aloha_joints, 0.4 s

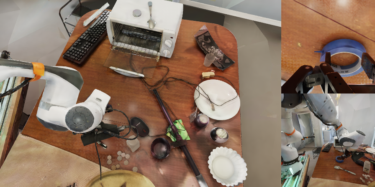R joints -53 33 40 -120 3 137 -122, 543 -60 77, -5 41 -91, -98 -21 -4, 50. Camera 711 -364 836, 3 45 -89, 100 -7 0
[-0.927, 0.575, 0.695, -2.090, 0.053, 2.385, -2.129, 0.57]

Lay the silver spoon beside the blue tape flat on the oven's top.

[-0.975, 0.500, 0.700, -2.045, -0.104, 2.197, -2.395, 0.67]
